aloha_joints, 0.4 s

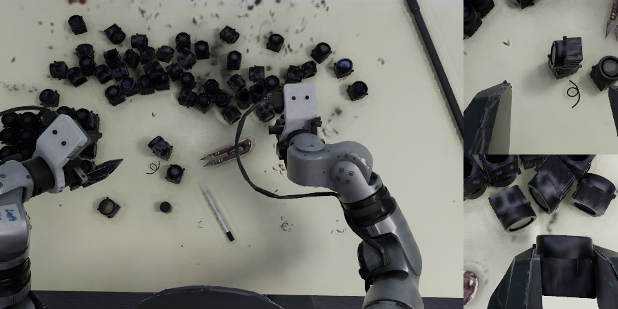R joints -42 -26 20 -4 90 60 -66, 343 -99 67, 60 4 -80, 8 -100 1, 26. L joints -11 52 22 -28 -8 61 -71, 271 199 135, 50 -57 -65, -74 -67 2, 50. Camera 117 -1 731, 24 0 -97, 2 -100 0
[-0.195, 0.909, 0.386, -0.488, -0.141, 1.063, -1.239, 0.63, -0.740, -0.461, 0.342, -0.066, 1.570, 1.044, -1.150, 0.32]

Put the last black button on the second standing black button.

[-0.195, 0.920, 0.396, -0.480, -0.144, 1.060, -1.241, 0.62, -0.744, -0.462, 0.332, -0.072, 1.583, 1.047, -1.152, 0.25]
